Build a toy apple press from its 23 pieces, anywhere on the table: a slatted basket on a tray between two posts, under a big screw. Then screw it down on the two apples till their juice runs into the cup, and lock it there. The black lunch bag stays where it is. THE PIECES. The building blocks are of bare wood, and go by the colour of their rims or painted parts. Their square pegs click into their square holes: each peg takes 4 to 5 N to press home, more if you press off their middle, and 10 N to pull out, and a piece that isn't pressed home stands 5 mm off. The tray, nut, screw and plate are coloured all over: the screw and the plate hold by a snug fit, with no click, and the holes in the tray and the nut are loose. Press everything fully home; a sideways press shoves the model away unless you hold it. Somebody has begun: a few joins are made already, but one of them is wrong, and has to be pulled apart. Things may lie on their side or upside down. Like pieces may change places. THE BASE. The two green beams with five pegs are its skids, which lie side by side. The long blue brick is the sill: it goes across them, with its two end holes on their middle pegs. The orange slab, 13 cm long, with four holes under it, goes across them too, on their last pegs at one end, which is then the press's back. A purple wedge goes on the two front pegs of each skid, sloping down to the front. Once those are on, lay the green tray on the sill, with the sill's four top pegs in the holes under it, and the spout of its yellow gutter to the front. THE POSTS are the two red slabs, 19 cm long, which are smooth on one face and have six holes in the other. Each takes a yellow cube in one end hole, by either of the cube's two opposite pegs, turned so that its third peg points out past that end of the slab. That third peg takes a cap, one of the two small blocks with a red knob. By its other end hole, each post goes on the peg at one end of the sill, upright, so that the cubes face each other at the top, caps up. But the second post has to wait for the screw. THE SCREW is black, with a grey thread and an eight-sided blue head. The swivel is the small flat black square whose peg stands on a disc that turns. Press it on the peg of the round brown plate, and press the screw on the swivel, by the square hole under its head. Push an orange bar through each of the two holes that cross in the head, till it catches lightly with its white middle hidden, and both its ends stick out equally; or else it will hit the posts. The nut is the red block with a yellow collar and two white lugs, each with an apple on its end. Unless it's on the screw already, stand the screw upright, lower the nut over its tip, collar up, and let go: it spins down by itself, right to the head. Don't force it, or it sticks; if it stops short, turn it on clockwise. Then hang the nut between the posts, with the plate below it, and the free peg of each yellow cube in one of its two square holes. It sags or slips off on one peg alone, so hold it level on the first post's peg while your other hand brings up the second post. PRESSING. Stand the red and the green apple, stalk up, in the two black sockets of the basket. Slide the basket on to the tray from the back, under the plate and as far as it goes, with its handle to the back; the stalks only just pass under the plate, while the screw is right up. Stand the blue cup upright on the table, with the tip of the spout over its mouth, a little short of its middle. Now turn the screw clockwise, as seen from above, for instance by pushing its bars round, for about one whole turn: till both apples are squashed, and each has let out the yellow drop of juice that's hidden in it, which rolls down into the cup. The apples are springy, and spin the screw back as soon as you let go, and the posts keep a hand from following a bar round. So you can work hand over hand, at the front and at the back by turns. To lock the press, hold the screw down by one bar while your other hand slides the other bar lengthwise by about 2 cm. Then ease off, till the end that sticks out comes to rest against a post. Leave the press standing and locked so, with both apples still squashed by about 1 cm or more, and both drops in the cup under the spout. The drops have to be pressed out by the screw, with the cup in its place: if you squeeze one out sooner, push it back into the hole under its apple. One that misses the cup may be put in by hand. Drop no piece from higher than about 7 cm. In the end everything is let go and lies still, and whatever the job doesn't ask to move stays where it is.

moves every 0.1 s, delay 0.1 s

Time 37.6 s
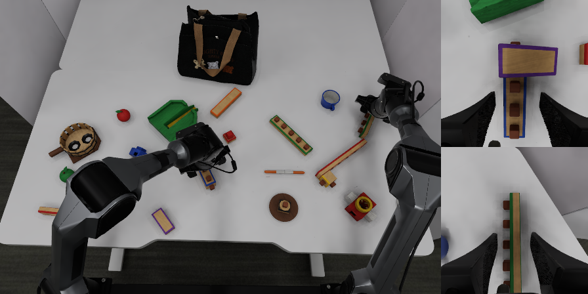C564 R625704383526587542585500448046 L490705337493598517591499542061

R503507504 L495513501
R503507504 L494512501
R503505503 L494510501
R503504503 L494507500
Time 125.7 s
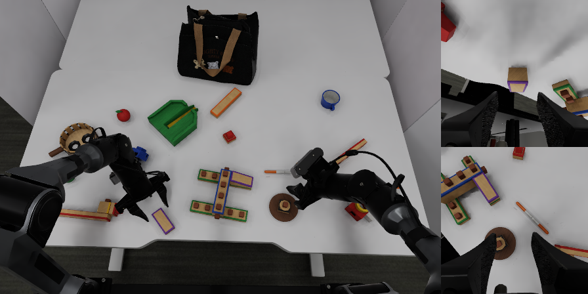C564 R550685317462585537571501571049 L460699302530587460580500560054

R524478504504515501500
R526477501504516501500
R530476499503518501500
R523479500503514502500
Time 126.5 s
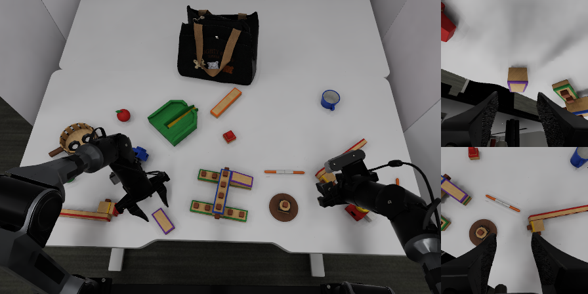C564 R569677314480585549592499539049 L460699302530587460580500560054

R513481504504508501500
R512480505505507500500
R513479505505507500500
R511480506505506500500
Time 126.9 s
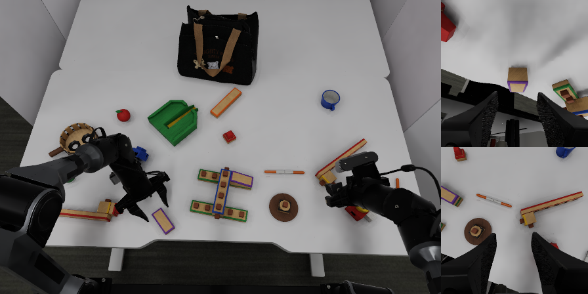C564 R574676313485585550595499530049 L460699302530587460580500560054

R510480506505506500500
R509481506505505500500
R509481506505505500500
R509481505505505500500
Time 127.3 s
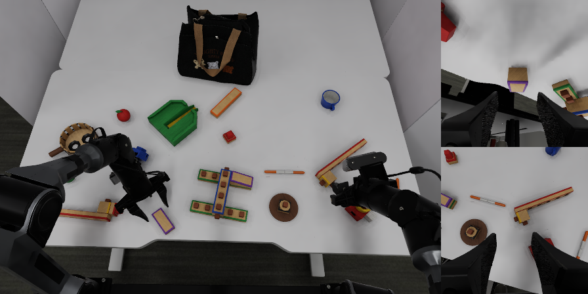C564 R577674312488585551597499524049 L460699302530587460580500560054

R506481506505504501500
R503482506505502500500
R501484507505500500500
R501484507505500500500
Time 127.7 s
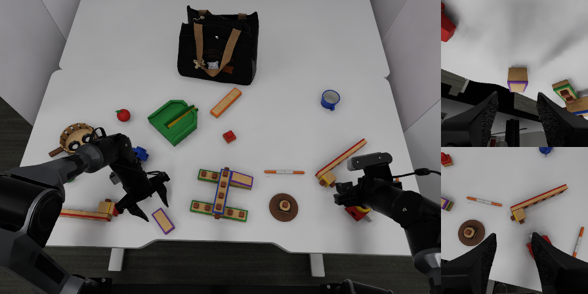C564 R579673312490585552598499520049 L460699302530587460580500560054

R500484507505500500500
R501485507505500500500
R500485507505500500500
R500484507505500500500
R500485507504500500500
R500485507505500500500
R500484507505499500500
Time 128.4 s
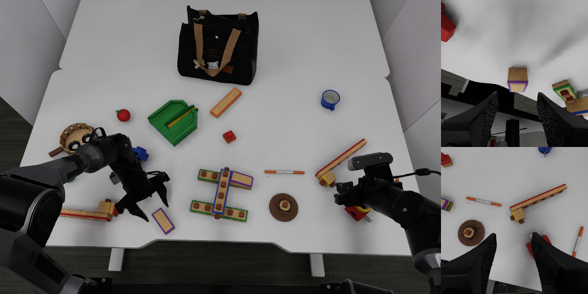C564 R579673312491585552598499519049 L460699302530587460580500560054

R500485507505499500500
R500485507505500500500
R500485507505500500500
R500485507505500500500
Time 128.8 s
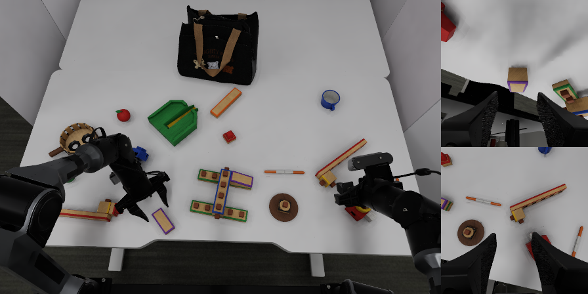C564 R579673312491585552598499519049 L460699302530587460580500560054

R499485507505499500500
R499485507505499500500
R499485507505500500500
R500485507505500500500
R500485507505500500500
R499485507505499500500
R499485507505499500500
R499485507505499500500
R499485507505500500500
R500485507505500500500
R500485507505499500500
R499485507505499500500 L503507496
R499485507505499500500 L506515493
R499485507505500500500 L508520491
R500485507505500500500 L508521491
R499485507505500500500 L508518492
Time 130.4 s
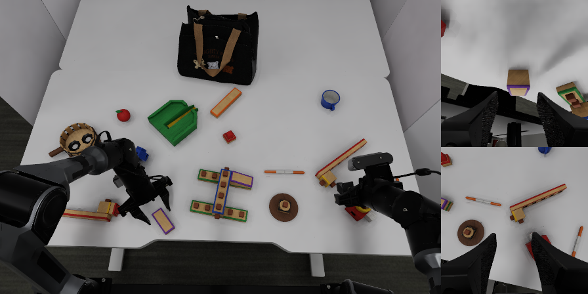C564 R579673312491585552598499519049 L461703300529587459581501559054

R499485507505499500500 L505512495501497499500
R499485507505499500500 L504509496501497499500
R499485507505499500500 L504509496
R499485507505499500500 L505510495
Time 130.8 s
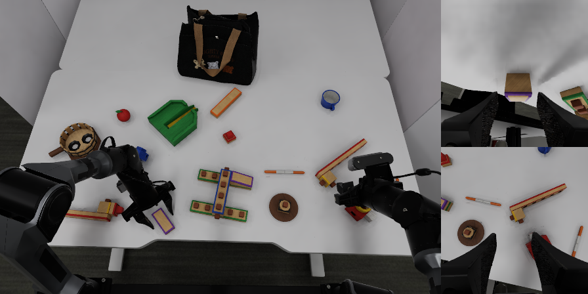C564 R579673312491585552598499519049 L462706298529587460581500559054

R499485507505499500500 L504510495
R499485507505499500500 L504510495
R499485507505499500500 L504510495
R499485507505499500500 L503507496
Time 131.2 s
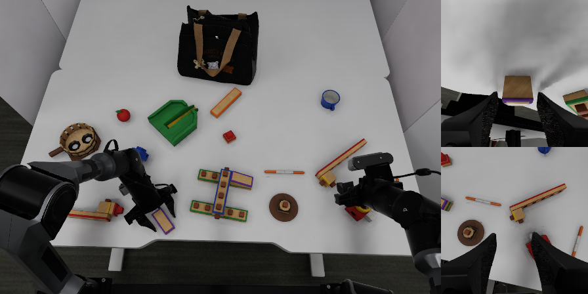C564 R579673312491585552598498519049 L463709297530587460581500559054

R499487506504500501500 L502504498
R499492504 L501503498500498500489
R500496502 L500503498500498500489
R500498501 L500502499500498500494
